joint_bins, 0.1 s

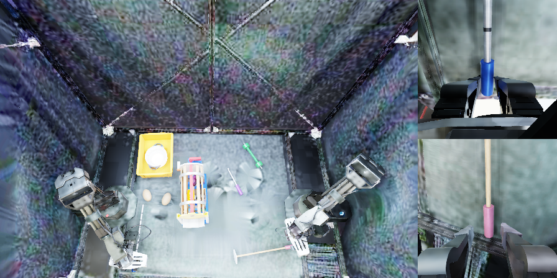R joints 40 -29 62 18 53 -161, -157 -362 61, -25 -10 -96, 95 18 -26, 32. L joints -59 -4 47 -6 39 -144, -262 332 31, -17 0 -99, 0 -100 0, 18. Camera -225 -6 1236, 45 2 -89, 2 -100 -1

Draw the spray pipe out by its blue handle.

128 128 128 128 128 128 126 128 128 128 128 128 128 0
